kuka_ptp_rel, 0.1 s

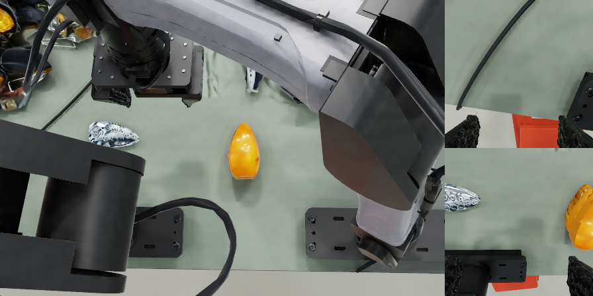R joints 59 107 95 -82 -6 58, 156 106 147, -14 -1 -99, -1 -100 1, 74. L joints 84 68 47 -69 0 73, 18 355 98, 0 0 -100, 16 -99 0, 55. Camera -36 2 704, 22 4 -97, 1 -100 -4

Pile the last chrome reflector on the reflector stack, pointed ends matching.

R: PTP_REL {A1 0.05, A2 0.06, A3 -0.13, A4 0.02, A5 0.00, A6 0.03}
R: GRIP(75.0)
L: GRIP(56.1)
